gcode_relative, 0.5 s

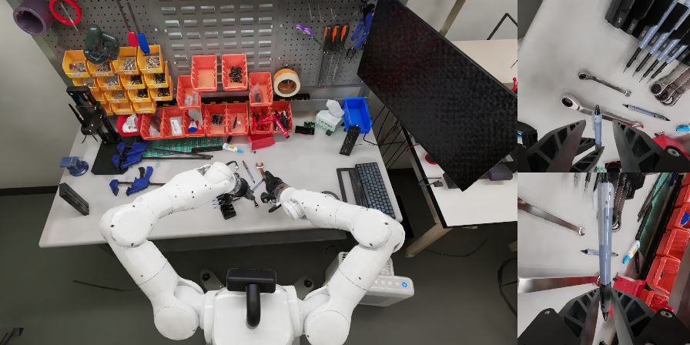R 567 -18 102, 68 44 -58, 37 48 80, 11. L 490 56 128, 36 -29 -89, 62 79 -1, 28. Camera -103 -26 1216, 53 3 -85, 6 -100 0

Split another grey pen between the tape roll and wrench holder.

T1 G91 G1 X-0.1 Y-0.1 Z-0.1 A0.0 B0.0 C0.0 S0.0
T2 G91 G1 X8.9 Y-10.5 Z-18.8 A0.0 B0.0 C0.0 S28.4
